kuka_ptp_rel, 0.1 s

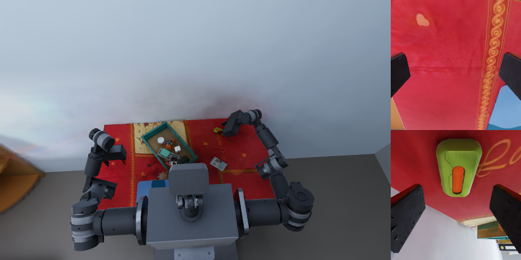R joints 155 -86 48 45 61 -72 -38, 586 -205 49, 26 51 -82, -89 46 0, 61. L joints -120 -77 111 -114 -32 136 -38, 372 416 91, -2 0 -100, 3 -100 0, 86. Camera -168 -16 1268, 53 -2 -85, -6 -100 -2

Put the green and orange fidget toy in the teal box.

R: PTP_REL {A1 -0.37, A2 -0.22, A3 -0.04, A4 -0.77, A5 -0.01, A6 0.71, A7 -0.62}
R: GRIP(58.6)
